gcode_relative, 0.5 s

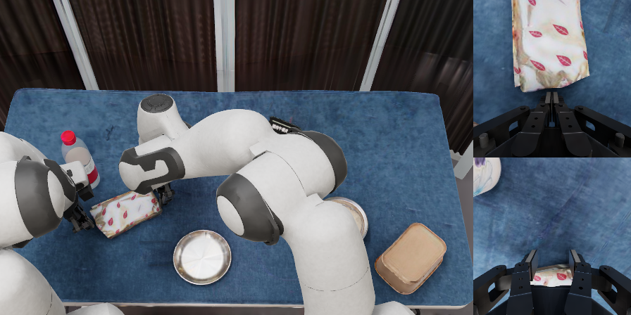R 454 139 22, -16 8 -98, -89 -45 11, 40. L 370 313 27, -6 -27 -96, -90 -40 17, 1. Camera -204 -56 1359, 50 0 -87, 0 -100 0

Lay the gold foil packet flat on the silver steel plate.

T1 G91 G1 X0.1 Y0.1 Z0.3 A0.0 B0.0 C0.0 S39.7
T2 G91 G1 X0.0 Y-1.2 Z-1.1 A0.1 B0.2 C0.0 S0.0
